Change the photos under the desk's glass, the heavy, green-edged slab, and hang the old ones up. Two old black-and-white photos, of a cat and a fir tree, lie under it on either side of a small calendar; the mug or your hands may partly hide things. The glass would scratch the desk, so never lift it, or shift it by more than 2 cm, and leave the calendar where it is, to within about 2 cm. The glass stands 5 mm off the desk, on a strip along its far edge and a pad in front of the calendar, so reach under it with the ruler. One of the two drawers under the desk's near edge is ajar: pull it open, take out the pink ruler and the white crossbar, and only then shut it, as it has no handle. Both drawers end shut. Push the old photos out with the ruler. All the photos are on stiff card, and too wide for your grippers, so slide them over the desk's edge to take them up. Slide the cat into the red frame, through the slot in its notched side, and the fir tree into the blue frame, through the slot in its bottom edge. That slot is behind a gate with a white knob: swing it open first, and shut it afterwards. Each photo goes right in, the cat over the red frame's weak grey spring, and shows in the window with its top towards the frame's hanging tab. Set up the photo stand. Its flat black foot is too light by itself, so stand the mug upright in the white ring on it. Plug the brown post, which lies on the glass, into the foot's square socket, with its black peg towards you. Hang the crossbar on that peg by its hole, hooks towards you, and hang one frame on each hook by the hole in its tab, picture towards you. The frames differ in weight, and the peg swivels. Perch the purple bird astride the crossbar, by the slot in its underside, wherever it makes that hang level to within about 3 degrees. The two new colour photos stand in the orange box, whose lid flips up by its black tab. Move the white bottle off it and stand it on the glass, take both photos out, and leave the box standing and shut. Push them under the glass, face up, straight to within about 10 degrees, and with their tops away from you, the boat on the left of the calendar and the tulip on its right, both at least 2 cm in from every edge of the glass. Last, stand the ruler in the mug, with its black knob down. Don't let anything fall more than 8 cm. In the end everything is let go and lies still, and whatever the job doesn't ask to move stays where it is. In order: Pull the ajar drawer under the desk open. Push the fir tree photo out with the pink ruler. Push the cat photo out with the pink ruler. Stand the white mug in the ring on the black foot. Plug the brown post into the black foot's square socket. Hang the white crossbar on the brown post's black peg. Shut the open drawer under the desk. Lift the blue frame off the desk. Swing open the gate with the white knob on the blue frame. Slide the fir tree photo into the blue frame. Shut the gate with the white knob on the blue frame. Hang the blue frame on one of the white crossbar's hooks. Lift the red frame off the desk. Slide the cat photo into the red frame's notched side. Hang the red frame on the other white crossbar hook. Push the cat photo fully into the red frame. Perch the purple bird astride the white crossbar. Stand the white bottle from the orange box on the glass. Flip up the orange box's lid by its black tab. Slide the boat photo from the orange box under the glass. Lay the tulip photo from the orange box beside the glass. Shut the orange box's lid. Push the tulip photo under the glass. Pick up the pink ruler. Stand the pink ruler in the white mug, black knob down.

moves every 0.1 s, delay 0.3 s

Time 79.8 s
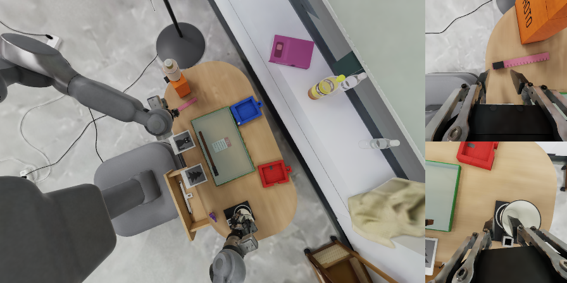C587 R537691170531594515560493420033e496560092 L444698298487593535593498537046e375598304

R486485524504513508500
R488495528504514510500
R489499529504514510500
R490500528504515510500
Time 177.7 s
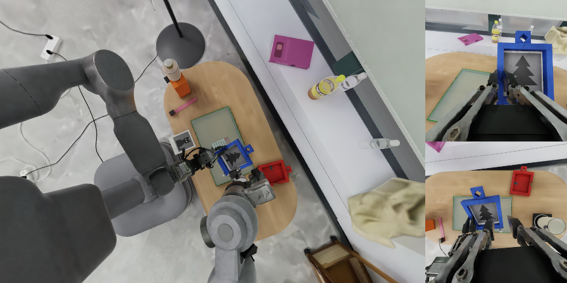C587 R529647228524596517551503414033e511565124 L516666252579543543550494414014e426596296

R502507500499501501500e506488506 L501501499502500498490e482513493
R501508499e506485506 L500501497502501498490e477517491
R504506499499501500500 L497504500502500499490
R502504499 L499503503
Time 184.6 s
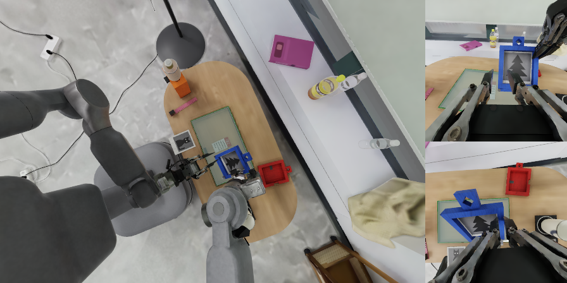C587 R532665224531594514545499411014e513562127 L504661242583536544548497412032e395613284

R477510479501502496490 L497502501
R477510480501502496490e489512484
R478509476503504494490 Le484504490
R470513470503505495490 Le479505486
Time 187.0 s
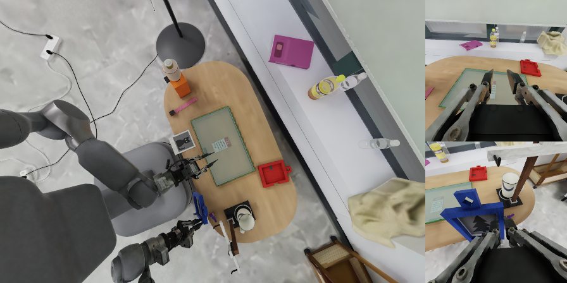C587 R490677167569571510522493403014e480582090 L504661242582536544548497412032e375618269

R484498476496500501490e477492480 Le493500494
R488499474497500500490 L499501501
R492496470498499498490
R490498461497499498490
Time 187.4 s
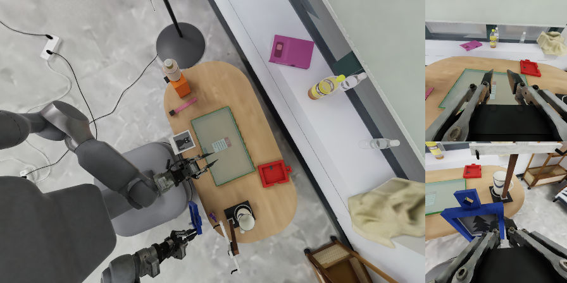C587 R484676156570571507522488403014e473579082 L504661242583536544548497412032e374619268

R492500474e482484483
R502501475500498497490e482481482
R512500470502497494490
R516502460501497494490
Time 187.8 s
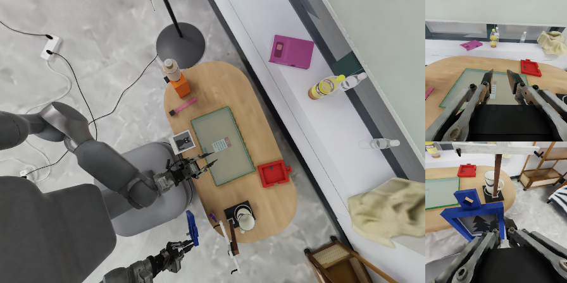C587 R482675145572569506523485404014e468573076 L504661243582536544548497412032e373619267

R510502475501497496490
R516502481502497495490e493486492
R524503484506496494490e492487492 Le495500496
R532503475505496492490 Le495500496
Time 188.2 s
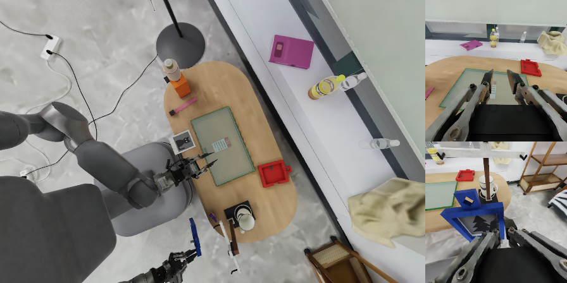C587 R486675134577563511525486404014e465565070 L504661243582536544548497412032e373619267

R522503481502498494490
R522503485503498494490
R526503488507496494490
R531503478506497493490e427497482
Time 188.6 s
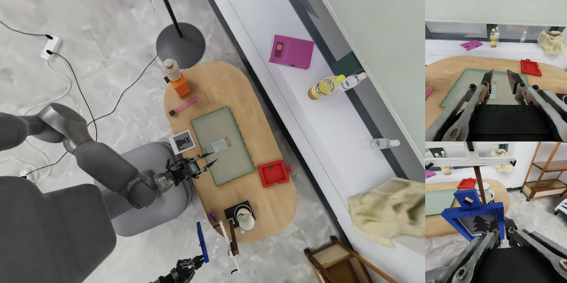C587 R496676128581556520530491405014e462560068 L504661243582536544548497412032e372619266

R530502471505498493490e431500487
R528501468503499493490e438503493
R522501469501500494490e453505498
R515501479501501496490
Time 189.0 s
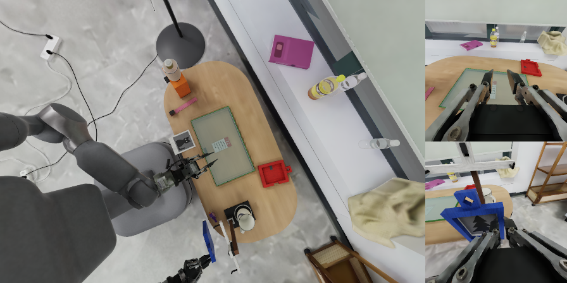C587 R504677129582549530535497406014e449561064 L504661243582536544548497412032e372619266

R510501490502500497490
R509500495502499497490e481508503
R508500494
R507500493501501499490
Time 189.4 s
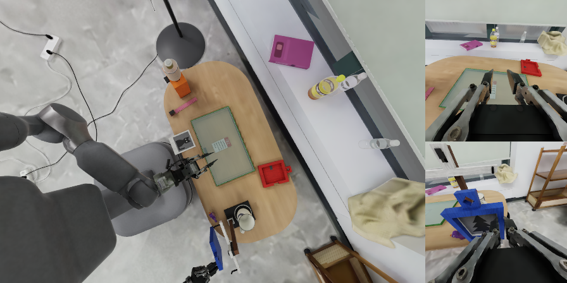C587 R511678121585542533537498407014e434562063 L504661243582536544548497412032e372619266

R507500496502499498490e482508504
R508499498502499498490e476511506
R505500494
R502499496
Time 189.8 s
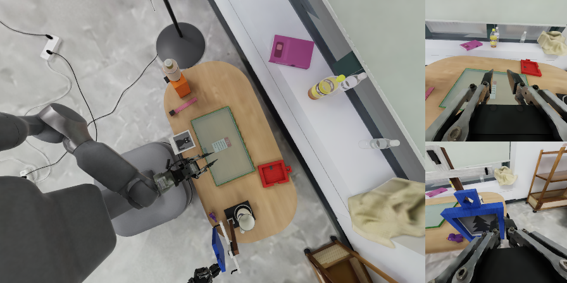C587 R514678120585540535538500408014e429565063 L504661243582536544548497412032e372619266

hold
hold
hold
hold
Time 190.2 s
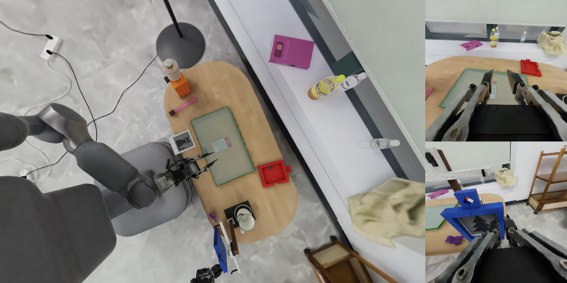C587 R516678119585538535538500407014e424566064 L504661243582536544548497412032e372619266

R504491494
R508484488502500501490
R512480486502499501490e498481494
R512480487502498501490e491483496
R511486491
R510494499
R511498505e484509505
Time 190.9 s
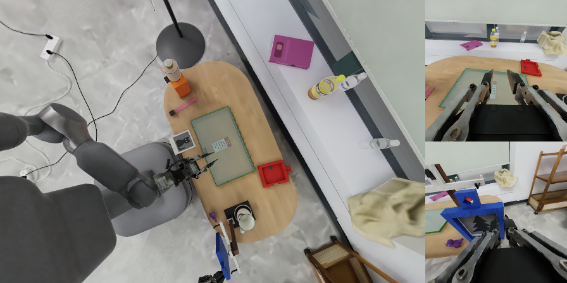C587 R519673115584539537539504408014e425562063 L504661243582536544548497412032e372619266

R514498506e479514507
R517496504
R518496506
R516497506e490513507
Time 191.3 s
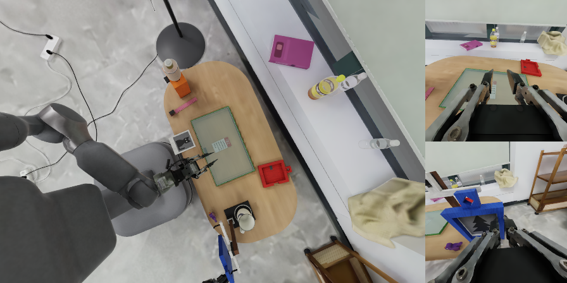C587 R523671114584540538539504408014e422561063 L504661243582536544548497412032e372619266

R514498506e487514508
R510502501498501499490
R507507500496499498490
R502514501e491519511
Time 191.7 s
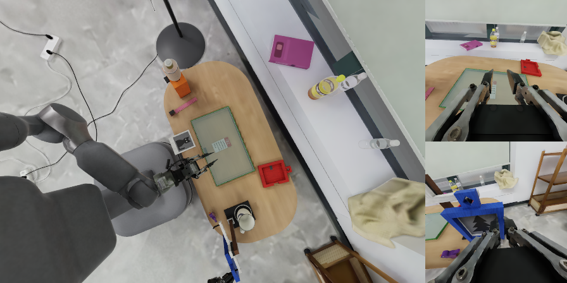C587 R528670117584539538539504408014e418566065 L504661243582536544548497412032e372619266

R500516502e487522513
R500514502
R502506502
R501506504
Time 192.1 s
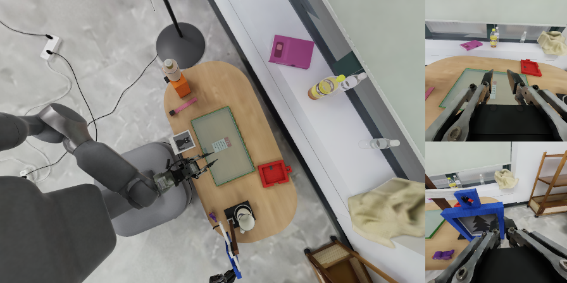C587 R530674117584539537540500409014e415571068 L504661243582536544548497412032e372619266

R500506504e492512509
R499507504e490513510
R500506502
R501506503
